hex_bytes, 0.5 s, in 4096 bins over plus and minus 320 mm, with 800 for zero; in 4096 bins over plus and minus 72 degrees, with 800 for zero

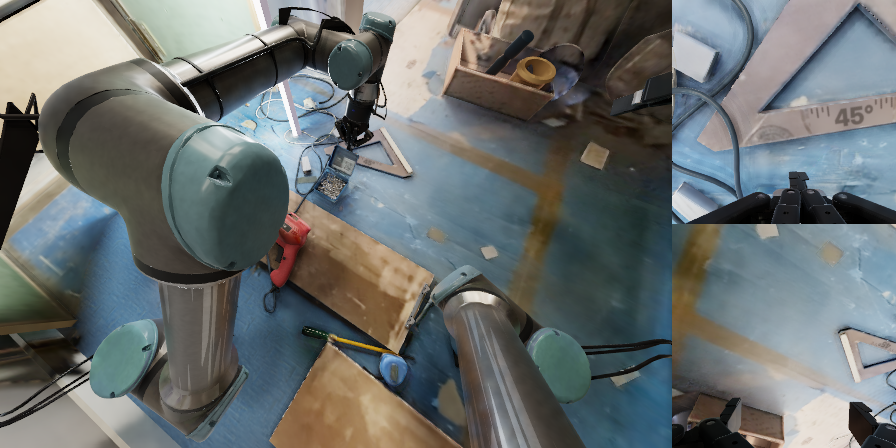R 451 233 256, -2 89 46, -100 -5 4, 87. L 40 564 458, -15 96 -25, 86 0 -51, 0. Camera 646, -1 95 33, 100 1 0

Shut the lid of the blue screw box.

8008008008008008000046907FE82B7FD955804FFF
